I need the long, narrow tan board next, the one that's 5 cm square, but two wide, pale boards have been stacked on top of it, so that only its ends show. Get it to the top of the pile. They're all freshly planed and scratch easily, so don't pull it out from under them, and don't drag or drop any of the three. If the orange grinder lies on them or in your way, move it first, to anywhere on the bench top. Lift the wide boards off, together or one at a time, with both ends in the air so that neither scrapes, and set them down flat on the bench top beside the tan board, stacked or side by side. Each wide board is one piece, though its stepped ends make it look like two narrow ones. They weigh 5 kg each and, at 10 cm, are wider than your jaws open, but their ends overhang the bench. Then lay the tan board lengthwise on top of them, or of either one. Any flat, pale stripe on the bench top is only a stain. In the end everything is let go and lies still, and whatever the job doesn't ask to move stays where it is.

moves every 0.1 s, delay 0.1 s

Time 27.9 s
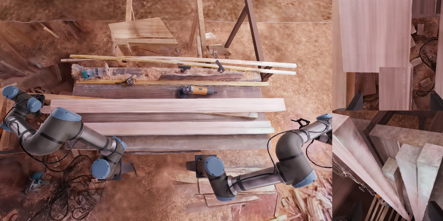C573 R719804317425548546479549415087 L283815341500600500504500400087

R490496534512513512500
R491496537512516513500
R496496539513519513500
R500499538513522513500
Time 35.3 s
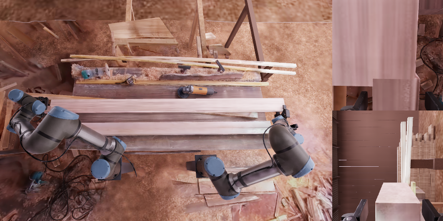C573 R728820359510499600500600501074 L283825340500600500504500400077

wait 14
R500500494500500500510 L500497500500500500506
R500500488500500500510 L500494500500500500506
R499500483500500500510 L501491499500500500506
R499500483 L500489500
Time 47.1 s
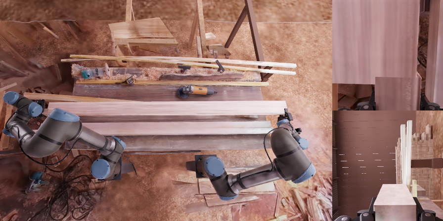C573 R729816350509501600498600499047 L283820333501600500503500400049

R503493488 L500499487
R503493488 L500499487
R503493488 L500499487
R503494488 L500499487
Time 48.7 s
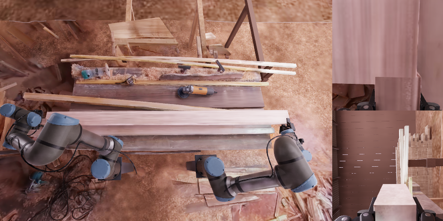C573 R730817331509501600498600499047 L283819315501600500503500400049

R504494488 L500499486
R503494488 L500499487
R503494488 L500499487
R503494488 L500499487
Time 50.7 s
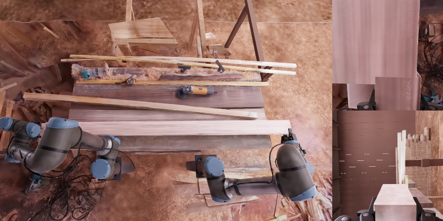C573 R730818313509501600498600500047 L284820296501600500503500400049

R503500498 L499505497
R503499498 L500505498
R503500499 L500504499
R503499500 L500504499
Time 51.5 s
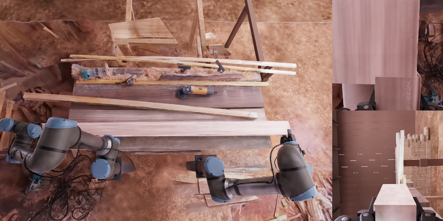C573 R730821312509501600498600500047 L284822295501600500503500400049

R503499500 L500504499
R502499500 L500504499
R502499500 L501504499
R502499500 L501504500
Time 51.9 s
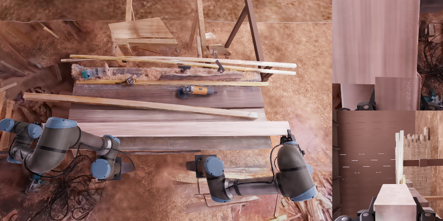C573 R730821312509501600498600500047 L284823295501600500503500400049

R502499500 L501504500
R501500501 L501504500
R501500500 L502504500
R501500500 L502504500
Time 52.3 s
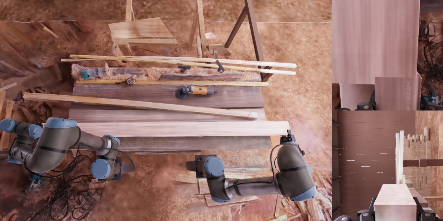C573 R731821312509500600499600500047 L284824295500600500503500400049

L502503500
L502503500
L502503500
L502502500
L501502500
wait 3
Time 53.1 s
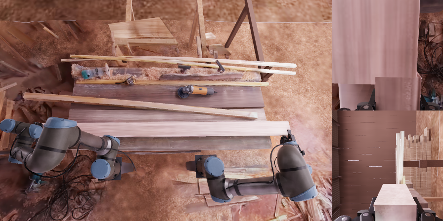C573 R731821312510500600500600500047 L285824295500600500503500400049

hold
hold
R499500500 L501502500
L501502500
L501502500
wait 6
L501502500
L501502500
L501502500
L501502500
L501502500
L501502500
L501502500
L501502500
L501502500
L501502500
R499500500500500500519 L501502500500500500517
R499500500500500500519 L501502500500500500517
R499500501500500500519 L501502500500500500517
R500500501500500500515 L501502500500500500513
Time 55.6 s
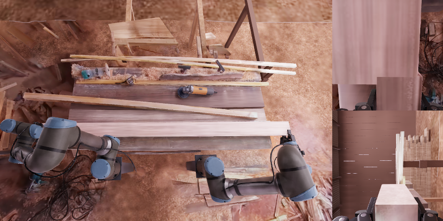C573 R731822312510500599499600500057 L284825295500600500503500400059

L501502500
hold
hold
hold
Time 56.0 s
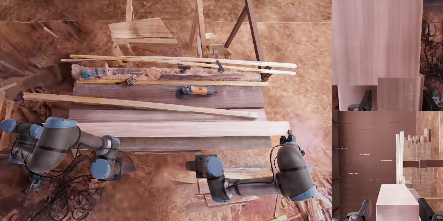C573 R731822312510500599499600500066 L285825295500600500503500400066

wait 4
R506500500 L500497500
R512500500 L500494500
R516500500 L500492500
R514501500 L499491500
R515501500 L499491500
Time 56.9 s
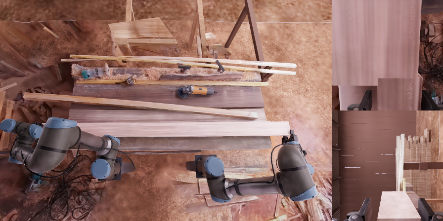C573 R735821312510500599500600500066 L285824295500600500503500400066

R515502500 L499490500
R517501499 L499490500
R514501500 L499491500
R509495499 L499491501
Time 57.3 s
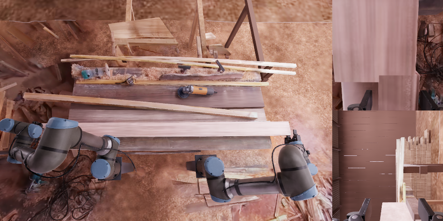C573 R740821312510500599500600500066 L285821295500600500503500400066

R503490499 L499490501
R500485499 L499490501
R501483499 L500490500
R500482499 L500490501
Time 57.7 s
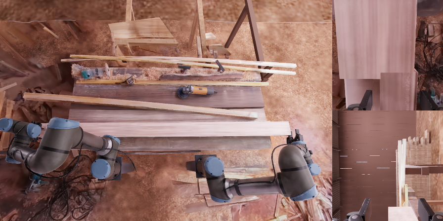C573 R742818312510500599499600500066 L285819295500600500503500400066

R500482499501500502500 L500491501
R500482499501500504500 L500493502
R500484499501500505500 L501494502
R501484499500500505500 L501493502
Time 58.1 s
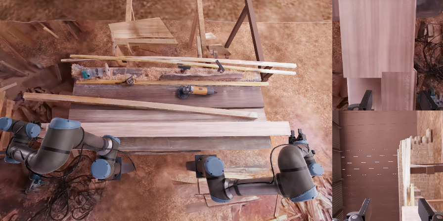C573 R742811312510500599496600501066 L286817295500600500503500400066

R501483499500500505500 L501493502
R501482499500500506500 L501493501
R500482499501500506500 L501494502
R500483499501500505500 L501494502
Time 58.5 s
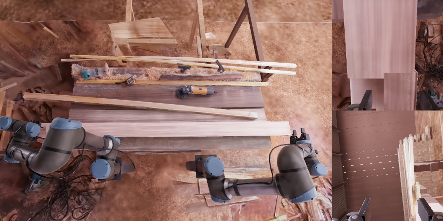C573 R742806312510500599489599501066 L287815296500600500503500400066

R500483499501500505500 L502494502500500500508
R500484499500500506500 L502494502500500500508
R501483499500500506500 L502494503500500500508
R501483499500500506500 L502494503
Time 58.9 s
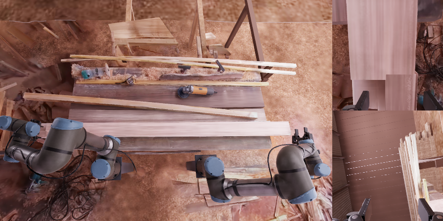C573 R742800312510500600482598502066 L288814297501600500503500400073

R501482499501500506500 L503494503
R500482499501500506500 L503495502
R500483499501500506500 L503495503
R500488499500500505500 L502496502
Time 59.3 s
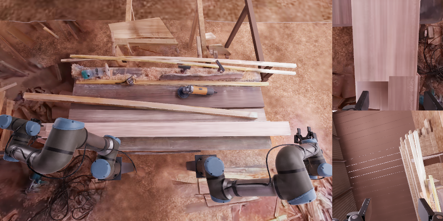C573 R742794312510500600475597503066 L289813298501600500503500400074

R501493499501500522522 L505494505500500501505
R501497499503500540522 L508493507500500501505
R500499499503500541521 L509493507500500501505
R500499499503500541509 L509494507500500500505
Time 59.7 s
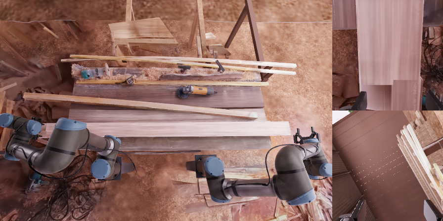C573 R742791312510500600445583505083 L291811300500600500503500400079

R500500499503500545500 L509493507
R501499500504500542500 L509494507
R500500500503501531500 L509493507500500501505
R500499500502500525500 L510493508
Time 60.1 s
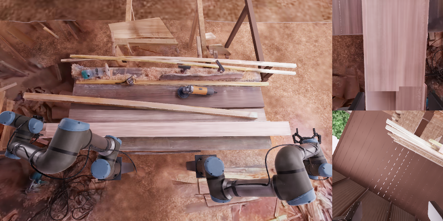C573 R742791312510500600411545509087 L294809302501600500503500400083

R500500500501500521500 L509493507
R500475500501500519500 L504476503
R500453499501500518500 L501458500
R500433500502500520500 L499442500
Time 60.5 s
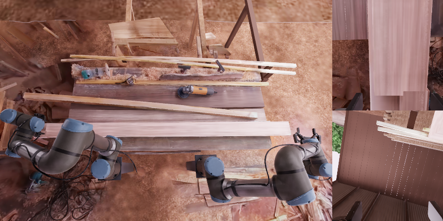C573 R742787312510501600402519510087 L297804304500600500503500400088

R500434500502500520500 L499442500
R500458499501500512500 L499462500
R500482500500500505500 L499483500
hold
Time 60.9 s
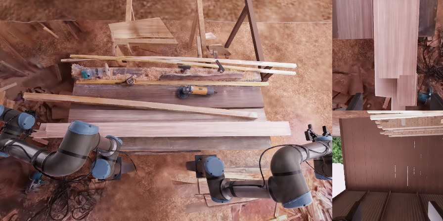C573 R742767312510500600400499510087 L297788304500600500503500400088

hold
hold
hold
L503503508
L512514530500501500500
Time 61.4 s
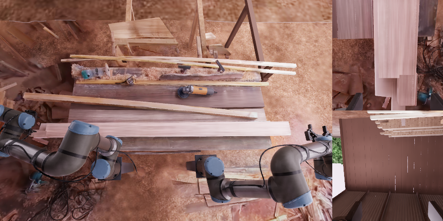C573 R742767312510501600400499510087 L297787304500600500503500400088

L526531561500502499500
L545547587500503499500
L564556600500504499500
L582560602500504500500
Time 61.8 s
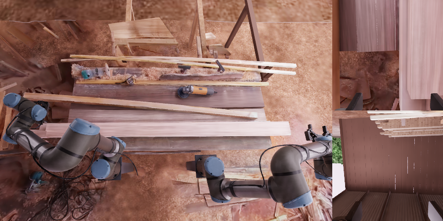C573 R742767312510501600400499510087 L308799327500600500501500400088

L592559592500504500500
L593555576500503500500
L580544554500503499500
L554529532
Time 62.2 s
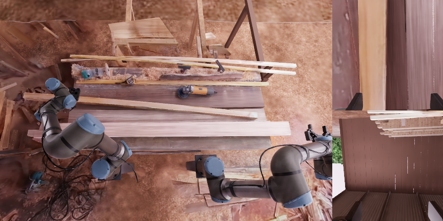C573 R742767312510501600400499510087 L341819359500600501496501400088

L524513513
L506505503
L500502500
hold
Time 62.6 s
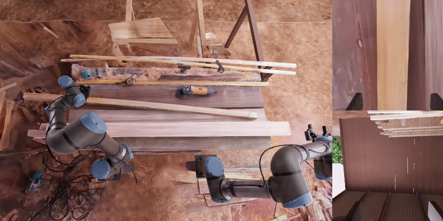C573 R742767312510501600400499510087 L351824364500600501495501400088

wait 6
R499501504
R494503517
R485507536498499501500
R474510555496498501500
R463515570493496501500
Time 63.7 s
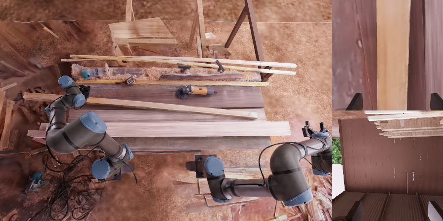C573 R739769321509502600400498509087 L351824364501600501495501400088

R451521582490495500500
R436529588487494499500
R421536589483493498500
R405542584480490495500
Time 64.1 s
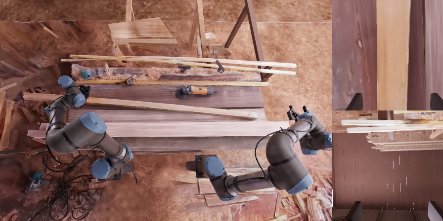C573 R720778351503516599400499503087 L351824364501600501495501400088

R392547575476486492500
R380551560474483489500
R372552542471479486500
R369551521470475482500
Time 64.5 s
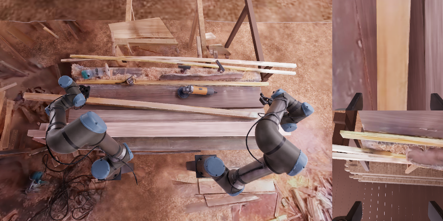C573 R681796378489546588402507484087 L351824364501600501495501400088

R371548501470470479500
R380542482471467477500
R392534466472465476500
R408525455474463475500
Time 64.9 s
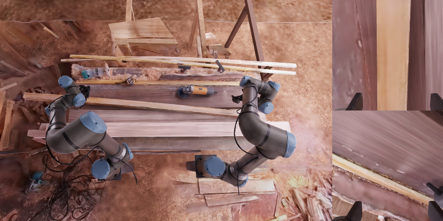C573 R635813378477579557419517444087 L351824364501600501495501400088

R424516449476462476500
R440508448479463478500
R454501451482465480500
R467497457485469483500
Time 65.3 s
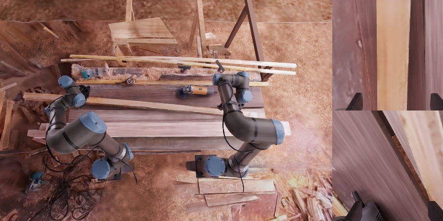C573 R607819361485597520459512410087 L351824364501600501495501400088

R477494466487474486500
R486494475490481489500
R492495484494488493500
R498497492498495497500
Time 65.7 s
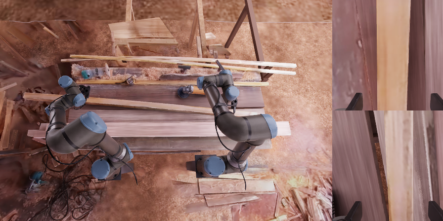C573 R598817350499600501490501400087 L351824364501600501495501400088

R500499497
hold
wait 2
R500505499 L500503500500500500493
R500511499 L500506501500500500493
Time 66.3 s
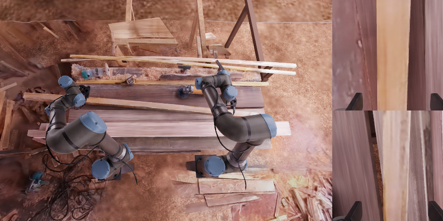C573 R598817349500600500493500400087 L351824364501600501495501400088

R500516498 L500508502500501500494
R500517498 L500508502
R500517498 L500508502
R500515499 L501507502
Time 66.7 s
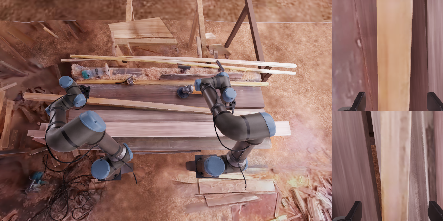C573 R598822348500600501493501400087 L351827365501600501494501400081

R500515499500500500490 L501508502500500500495
R500516499500500500490 L502508501500500500495
R500517499500500500490 L501509500500500500495
R500517499 L501508500
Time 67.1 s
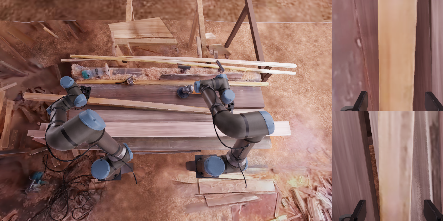C573 R598828348500600501493501400078 L350829365501600501494501400076

R500511499 L501506500
R500512499 L501509500
R500513500 L501513500
R500513500 L501513500
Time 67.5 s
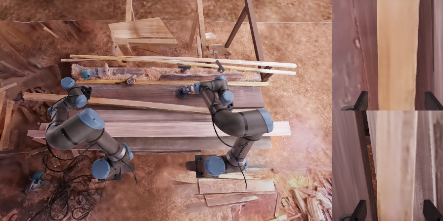C573 R598832348500600501493501400077 L350832365501600501494501400076

R500510500499500500494 L501510500500500500494
R500508499499500500494 L501508499500500500494
R500505499500500500460 L501505499500500500460
R500501500500501500460 L501501500500500500460
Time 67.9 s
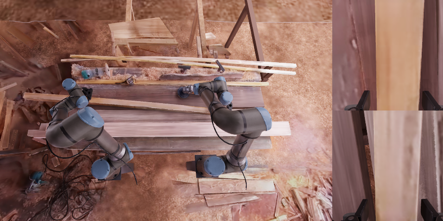C573 R598836348500600500493500400071 L351836365500600501494501400070

R500499500500501500460 L501499500500500500460
R500499500500500500460 L501499500500500500460
R500500500500500500460 L500499500500500500460
R500500500500500500460 L500499501500500500460
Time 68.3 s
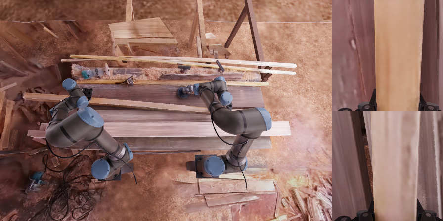C573 R598836348500600500493500400048 L351836365501600501494501400047

R500499500500500500460 L500498501500500500460
L500498501
R500498500 L500496501
R500497500 L500495501
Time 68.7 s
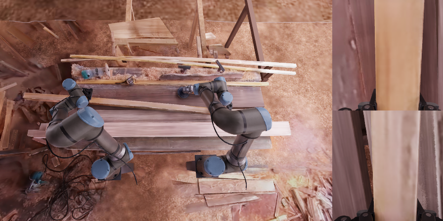C573 R598836348500600500493500400048 L351836365501600500494500400047

R500495501 L500494501
R500494501 L500493502
R500492501 L499491502
R500490500 L500489502
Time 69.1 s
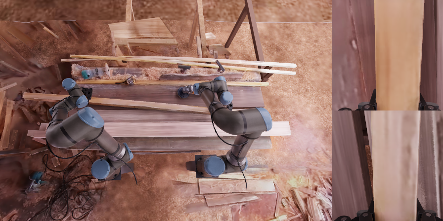C573 R598835348500600500493500400048 L351834365501600500494500400047

R499487500 L499486501
R499484500 L499483501
R499481501 L499479501
R500478501 L500477501
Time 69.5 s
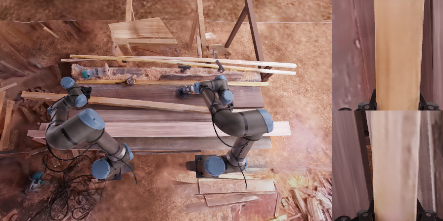C573 R598830347500600500493500400048 L351830365501600500494500400047

R500485501 L500484501
R500493500 L500492501
L500498501
L500498501
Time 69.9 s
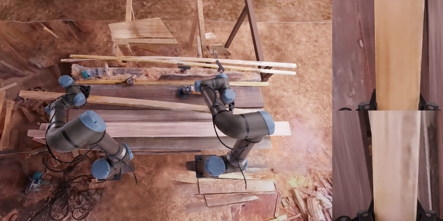C573 R598826348500600500493500400048 L351825366501600500494500400047

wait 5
R500495500 L500495500
R500489500 L500490500
R500480500 L500481500
R499475500 L500475500
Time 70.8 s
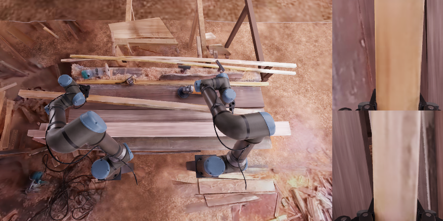C573 R598823348500600500493500400048 L351823366501600500494500400047

R499472501 L500472500
R500472501 L500472500
R503472502 L503473498
R505471503 L505472496
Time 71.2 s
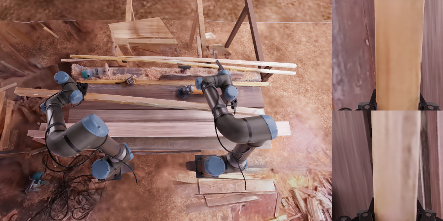C573 R598814348500600500493500400048 L351813366501600501494501400047

R506480499 L507481491
R505488494 L506489487
R505495490500499500490 L506497484499499500490
R505495491 L505497485
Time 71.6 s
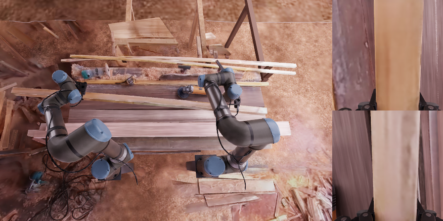C573 R600807347500600500493500400048 L353806363500600501495501400047

R504497491 L505499485
R504499489 L504500484
R504500488 L504502483
R505500489 L505501483
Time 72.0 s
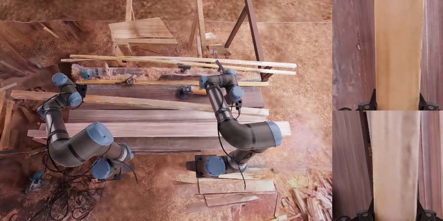C573 R602806343500600500494500400048 L354805357500600500496500400047

R503500493 L503501488
R503500493500499500490 L503501488
R503500492 L503502487500499500490
R505500489 L505501483
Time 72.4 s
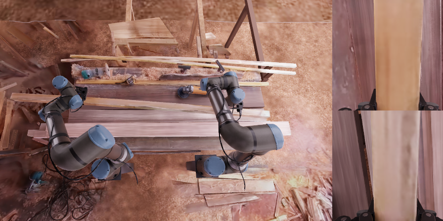C573 R603806339500600500495500400048 L355805353500600500496500400047

R505500489 L505501484
R503500493 L503501489
R503500493 L503502489
R503500492 L503501487
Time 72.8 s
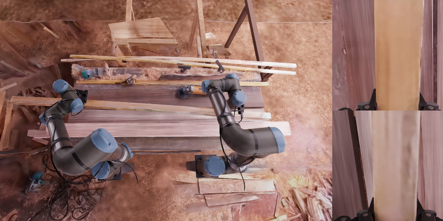C573 R605806336500600500495500400048 L357805348500600500497500400047

R505500489 L505501483
R504500490500499500490 L505501483
R503500493 L503502488
R503500493 L503502488500499500490
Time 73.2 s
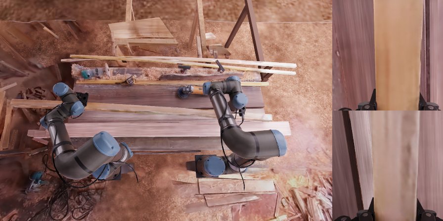C573 R606806332500600500496500400048 L358805343500600501497501400047

R504500492 L504502487
R505500489 L505501483
R504500489 L505501484
R503500493 L503501489
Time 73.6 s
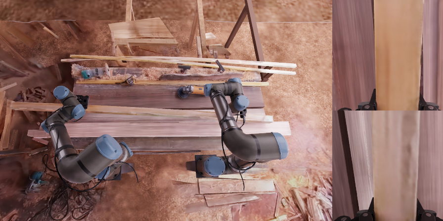C573 R607806329500600500496500400048 L360805338500600501498501400047

R503500493 L503502489
R504500492500499500490 L504502487499499499490
R505500489 L505502483
R505500489 L505502483
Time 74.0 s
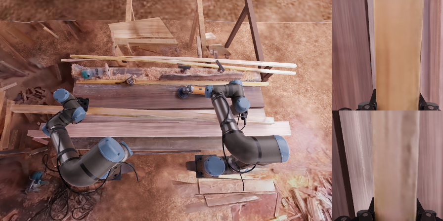C573 R609806326500600500497500400048 L361805334500600501498501400047

R503500493 L503502488
R503500493 L503501488
R503500492 L503501487
R505500488 L505501483
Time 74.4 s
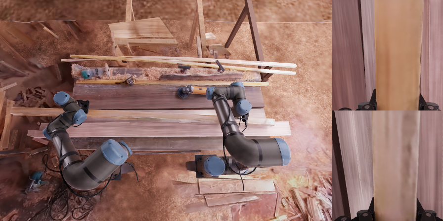C573 R610806323500600500497500400048 L362805329500600501499501400047

R505500489501499500490 L505502483
R503501493 L503502488
R503500494 L503502488500499500490
R504500492 L503501487
